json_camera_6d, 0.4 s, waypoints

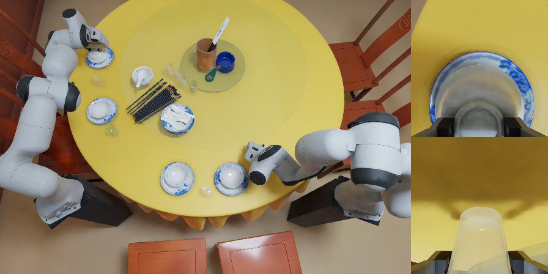R 309 60 1286, 36 -37 86, -88 -45 18, 49. L -634 -499 1493, 1 29 96, 100 1 -2, 43. Camera 1264, -1 -39 -92
{"right": {"position": [0.309, 0.060, 1.286], "rotation": [-0.320, 0.813, 0.487, -0.876, -0.450, 0.175], "gripper": 0.049}, "left": {"position": [-0.634, -0.499, 1.493], "rotation": [0.018, -0.957, 0.289, 1.000, 0.013, -0.017], "gripper": 0.043}}

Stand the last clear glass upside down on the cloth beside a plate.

{"right": {"position": [0.313, 0.059, 1.272], "rotation": [-0.308, 0.829, 0.467, -0.880, -0.434, 0.192], "gripper": 0.039}, "left": {"position": [-0.634, -0.499, 1.494], "rotation": [0.022, -0.959, 0.284, 1.000, 0.017, -0.018], "gripper": 0.030}}
